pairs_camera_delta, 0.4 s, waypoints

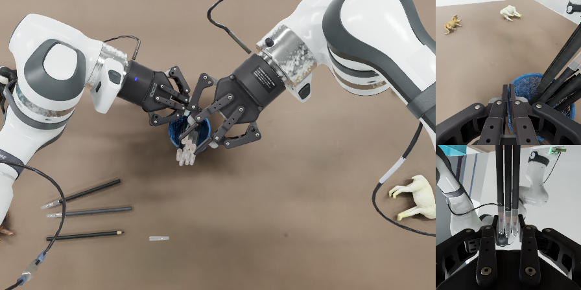R -40 -6 606, -74 66 11, 67 72 15, 29. L -45 -71 793, 83 35 44, -33 94 -12, 5. Camera 883, 1 -12 -99

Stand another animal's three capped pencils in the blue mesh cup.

R: position x=-2 y=-6 z=+58 rotation rx=-0.3 ry=+0.2 rz=-0.3 grip=-29 | L: position x=+0 y=+1 z=+2 rotation rx=+0.1 ry=+0.1 rz=-0.1 grip=-5
